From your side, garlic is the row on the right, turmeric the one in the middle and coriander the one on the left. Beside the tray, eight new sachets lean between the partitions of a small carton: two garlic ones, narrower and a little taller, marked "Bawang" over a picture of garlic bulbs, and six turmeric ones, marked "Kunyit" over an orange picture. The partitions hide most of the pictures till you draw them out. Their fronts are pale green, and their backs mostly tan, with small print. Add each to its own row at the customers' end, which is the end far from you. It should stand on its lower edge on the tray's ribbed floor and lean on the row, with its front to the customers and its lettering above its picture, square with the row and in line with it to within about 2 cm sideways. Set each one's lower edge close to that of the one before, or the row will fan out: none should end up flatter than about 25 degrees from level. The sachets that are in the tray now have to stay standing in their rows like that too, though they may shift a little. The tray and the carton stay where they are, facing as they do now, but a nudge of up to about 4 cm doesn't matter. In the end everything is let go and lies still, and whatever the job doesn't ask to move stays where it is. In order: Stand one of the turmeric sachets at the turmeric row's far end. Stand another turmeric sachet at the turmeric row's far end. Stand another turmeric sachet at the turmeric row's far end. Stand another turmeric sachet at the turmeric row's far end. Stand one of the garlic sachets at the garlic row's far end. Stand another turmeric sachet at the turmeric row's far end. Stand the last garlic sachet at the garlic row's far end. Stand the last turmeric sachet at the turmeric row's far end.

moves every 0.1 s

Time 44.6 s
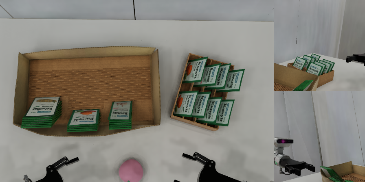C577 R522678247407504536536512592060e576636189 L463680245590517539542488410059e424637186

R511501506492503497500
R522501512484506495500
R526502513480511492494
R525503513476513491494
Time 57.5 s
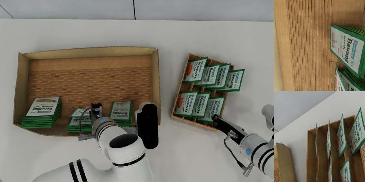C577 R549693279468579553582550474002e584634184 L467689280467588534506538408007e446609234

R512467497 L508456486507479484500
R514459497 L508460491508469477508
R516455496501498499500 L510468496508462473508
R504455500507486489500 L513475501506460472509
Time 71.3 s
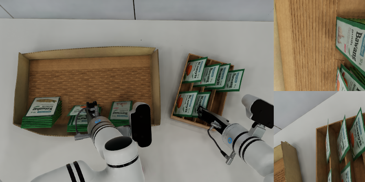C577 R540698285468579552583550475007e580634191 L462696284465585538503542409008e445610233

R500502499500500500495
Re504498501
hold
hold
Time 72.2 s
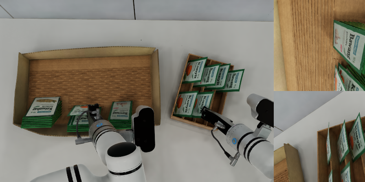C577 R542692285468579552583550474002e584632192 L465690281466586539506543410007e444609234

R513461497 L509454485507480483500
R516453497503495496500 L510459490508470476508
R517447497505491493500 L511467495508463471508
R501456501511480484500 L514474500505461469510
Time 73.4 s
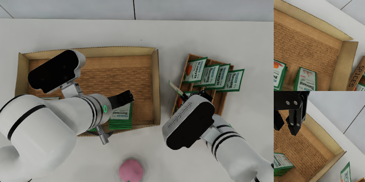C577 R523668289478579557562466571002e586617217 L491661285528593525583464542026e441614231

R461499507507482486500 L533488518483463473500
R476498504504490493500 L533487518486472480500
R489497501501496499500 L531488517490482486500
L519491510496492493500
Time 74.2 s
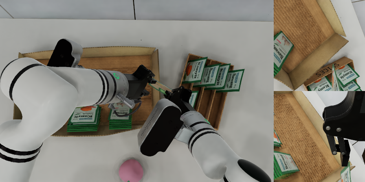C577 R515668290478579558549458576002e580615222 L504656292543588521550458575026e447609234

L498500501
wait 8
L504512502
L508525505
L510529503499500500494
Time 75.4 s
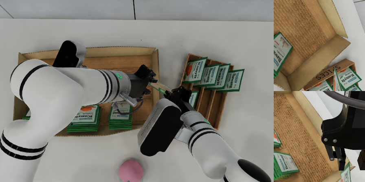C577 R515668291478579558549458576002e580615222 L505663294543588521550457576025e448610233

L511524504499500500494
L508513502500500500488
L505504500500501500488
L503501500500501500490e496497502
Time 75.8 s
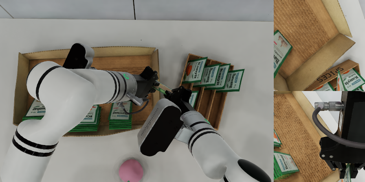C577 R515668291478579558549458576002e580615222 L508668294543588521550458576011e449611233

L502500500500500500492e495497502
L500499501500500500494
L499500500500500500495
hold
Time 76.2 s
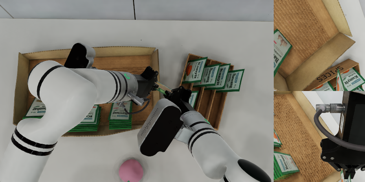C577 R515668290478579558549458576002e580615222 L508667295543588521550458576001e448610233

hold
hold
L500500500500500500504
R501500500500500500515
R501500500500500500515
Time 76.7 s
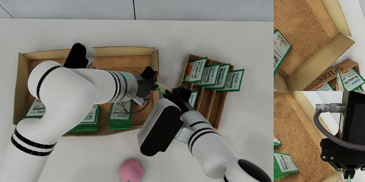C577 R515668291478579558549458576009e580615222 L508667295543588521550458576001e448610233

R501499500500500500511
R500498499
R503489491
R505479484
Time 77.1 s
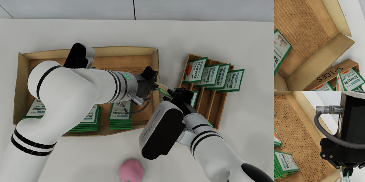C577 R516665288478579558549458576016e582615221 L508667295543588521549458576001e447610233

R516486480496513510507 L487500495503505504500e485502500
R525498478491525520507 L475500491506510507500e476506497
R528512480488529523500 L465501489512522515500
R523518484487529524500 L463501489517533523500
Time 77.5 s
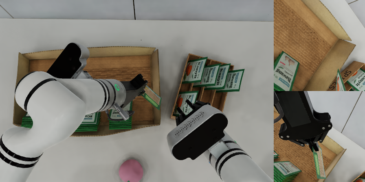C577 R526664281476579557581484556022e587621211 L498667291534591524573458553001e441611233

R519519487487530525500e497531455 L466500490516537527500
R517519488487530525500e491530456 L468500492514537528500
R515521487486530525500 L472498493512537528500
R515521489486530525500 L474498493510538528500
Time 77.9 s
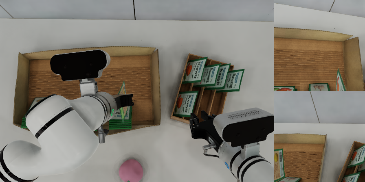C577 R534672277472579555596524515022e584631195 L486667287512594530599488496001e436608234

R513528493486530524500 L475498494507538529500
R511533496485530524500 L474498494505538529500
R502531502490520517500 L475499494502538530500
R494528509495510509500 L474502493499537531500e506492505
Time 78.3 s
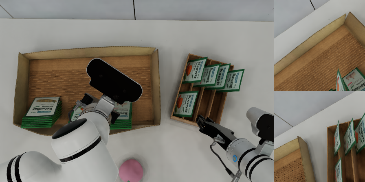C577 R538684277469579552585548477022e578636186 L475668285490593536576530443001e435603237

R493515507498504504500e504498504 L475505494496537531500e508494504
R496503503e513494505 L476510493494537531500
R501498502 L478521495492535530500
L480530498490534530500
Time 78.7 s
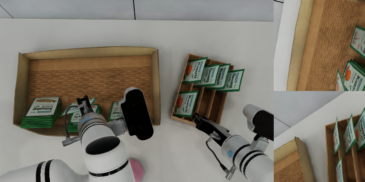C577 R537687278469579552583550474022e580635188 L464674283468586539516546412001e439601238

L491532501494519517500
Re510495503 L501531503499504504500
Re510495503 L501519502
R502498502 L501507499
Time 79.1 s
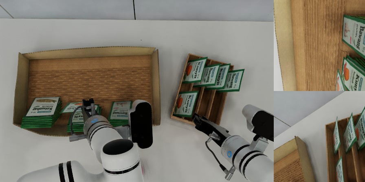C577 R537687278469579552583550474022e582634188 L462684284464584540503544410001e443605237

R500499501
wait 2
R496507506 L500509500
R493515511 L500518501
R489520513 L500523500
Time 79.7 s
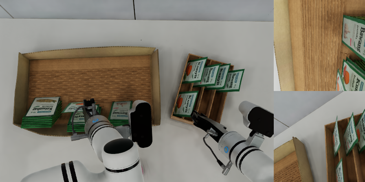C577 R536691281469579552583549474022e581634190 L462688284464584540503544410001e444606236

R488521515 L501524501
R489518513500500501494e496498513 L501521502
R490514510500500501494e500497512 L501516502
R496507507501500500489 L501509501500500500514
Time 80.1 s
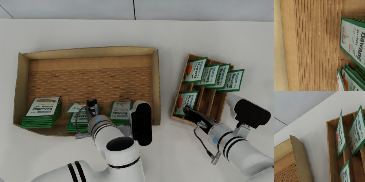C577 R532698286468579552583550474016e579634194 L462696285464584540503544410003e446609234

R499502504500500500490 L501504500500500500507
R499500501500500500492
R499500500500500500495
hold
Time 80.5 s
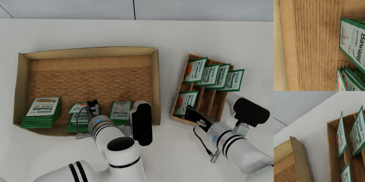C577 R532698286468579552583550474002e579633195 L463696285464584540503544410006e446610234

hold
hold
R503490499 L503487495
R507479498 L505475490
R513467499 L508462487504490491500
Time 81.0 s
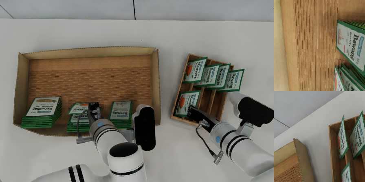C577 R533692286468579552582550474002e582632195 L465690282466585540506545411006e444608235

R515462497 L509454485507480483500
R517455497503496496500 L509458490508471475508
R517451497505491493500 L511466495508464470508
R507459500510480485500 L514473499506461469510
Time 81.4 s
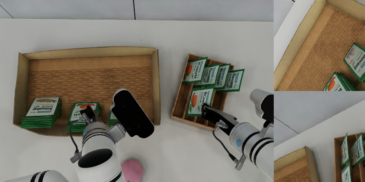C577 R539675284469579553588544485002e589627198 L472674278483591538561540431014e436607235

R496468503514471477500 L517478502503462469506
R483480505514468475500e502485525 L519482505500461469507e499516490
R479487508515468475500e495488525 L520484506498461469505e504517490
R475494507514469476500 L522488507494460470507
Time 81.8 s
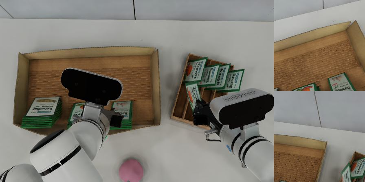C577 R532668285473579554593508535002e591620208 L480666281505594533598501481022e435612232

R475495508514468475500 L523488509492460470505
R475496510514469475500 L526489511490461471500
R473497510514469475500 L527490512487462471500
R471498510511474479500 L531488514484463472500
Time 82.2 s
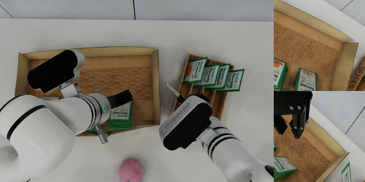C577 R522669288477579557564468570002e587614218 L490661286528593526583463542026e440614231

R469497511509479483500 L534487517482463473500
R479497507505488491500e482499511 L534487517486472480500
R491497502501496498500e492504501 L532487516490482487500
L520491509495492493500
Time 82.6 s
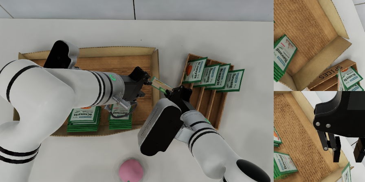C577 R516668291478578558549457576002e581613224 L503657292542588521551458576026e447610234

L507495503
hold
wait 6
L504512503
L509524506
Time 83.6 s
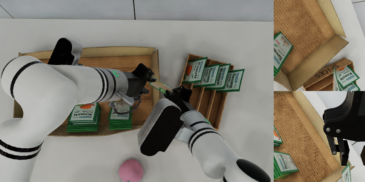C577 R516668291478579558549458576002e581613224 L504659293543588521550458576026e448609234

L511528505500500501494
L511524504500500500494
L508514502500500500488
L504506500500500500488
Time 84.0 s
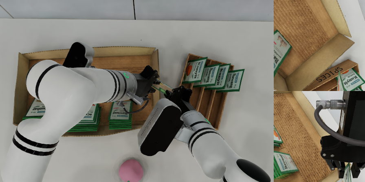C577 R516668291478579558549458576002e581613224 L508667295543588521549458576015e450610233

L502501500500501500490e495498502
L501502499500501500493e495498502
L499500500500499500494
L499501500500499500495
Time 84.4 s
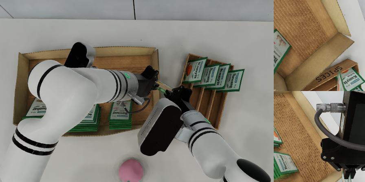C577 R516668291478579558549458576002e581613224 L508667295543588521550458576002e449610233

hold
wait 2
R500501499500500500515 L500501499500500500504
R500500499500500500515
R500499500500500500511
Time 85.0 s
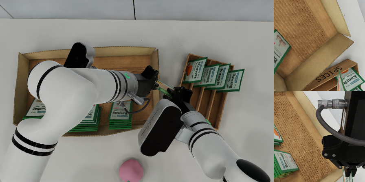C577 R516668290479579557549458576015e582613223 L508667295543588521549457576001e449610233

R499497500
R502487493
R504477487 Le494496503
R523482488500507506505 L487500496503505504500e485501500
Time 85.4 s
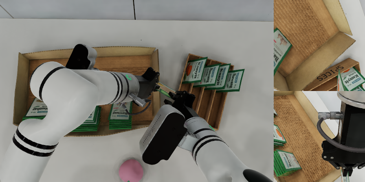C577 R517663286477579558551459576017e584613222 L508667294543588521551457574001e447610233

R540491490498514510505 L472498494506509507500
R552506495494523516505 L464500491512521516500
R550513500493529522500e524526449 L462501490517533524500
R547516501492531523500e513528448 L466499491517536526500
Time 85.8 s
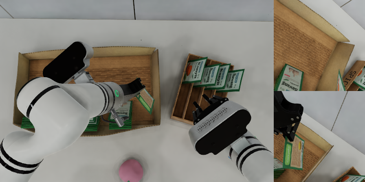C577 R536665285478577560582481554022e594619206 L495667291529592526584462540001e440612233

R539516499492530525500 L467499492515536527500
R536516500492530525500 L470499493512537528500
R538516500492530525500 L471499494510537529500
R538516501492530525500 L473498495507538530500
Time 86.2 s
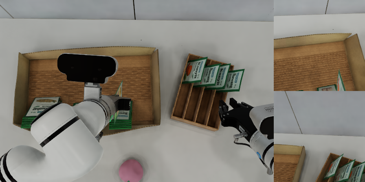C577 R552671285477575562597519513022e594626190 L483668287507594533598499481001e436608234

R540518502492530526500 L473498495505538531500
R537524508493527524500e487513481 L474499495502537530500
R535529514493525522500e485511492 L474501495500537531500
R515528516496514513500 L473505495498536532500e506493504
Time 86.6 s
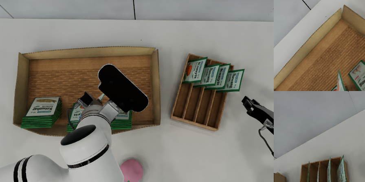C577 R568681288477573564584548476022e590630184 L472669285485591539563539433001e436603237

R501522519500504504500 L473508495495536532500e508497502
R495509513 L477520497492534531500
R498501506 L480530499490533531500
R499498503 L491532502494518518500
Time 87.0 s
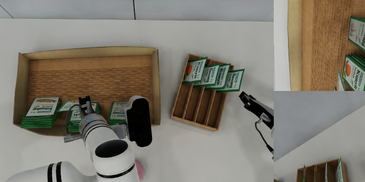C577 R567686292476573564583550474022e588631186 L462678284465584541505546411001e440603237

R499498502 L500531504499504504500
R500498502 L502518503
R500498502 L500506499
R500498502
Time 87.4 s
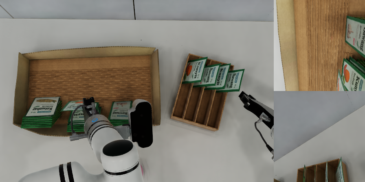C577 R567686292476573564583550474022e588631186 L463684285465584542503546411001e443606236

R500498502
R500498502
R500498502
R500498502
R500499501
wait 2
R498507506 L500509502
R496514512 L500517502
R492519516 L501524501
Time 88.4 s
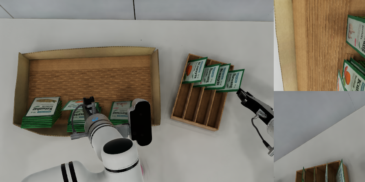C577 R566689295477573565583550474022e587631189 L462688286464583542503546411001e444607235

R491520519 L502525503
R492517517500499501494 L502521503
R493512514500500501494 L503516502
R496506508500500500489 L502510501500501500514
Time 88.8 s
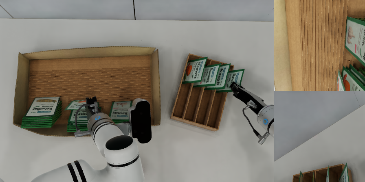C577 R564696301476573565583550475016e584631195 L462696287464583542503546411003e446610234

R497502503500500500490 L501505500500501500507
R499501501500500500492 L501502499
R500501500500500500495
hold
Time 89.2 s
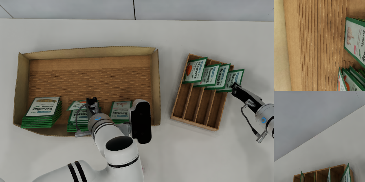C577 R564696302476573565583550475002e584631196 L462696287464583542503546411007e446610233

hold
hold
R503490499 L503488495
R507480498 L505475489
